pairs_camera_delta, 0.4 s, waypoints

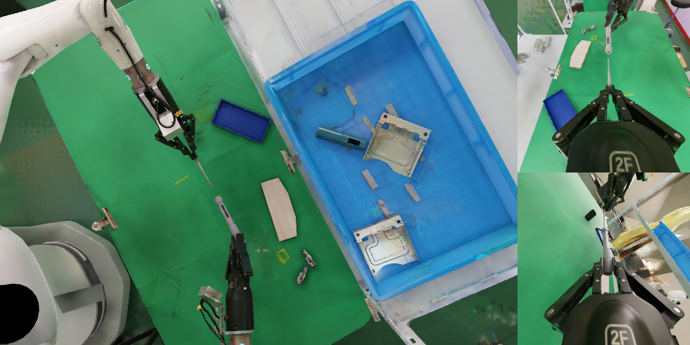R -58 180 1129, -5 -95 31, 52 -29 -80, 20. L -180 -50 1126, 37 69 62, -87 49 -3, 7. Camera 1256, 0 -6 -100

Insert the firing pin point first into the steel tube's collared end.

R: position x=+0 y=+0 z=+0 grip=-20 | L: position x=+31 y=+54 z=-6 rotation rx=-0.9 ry=+0.6 rz=+1.0 grip=-7
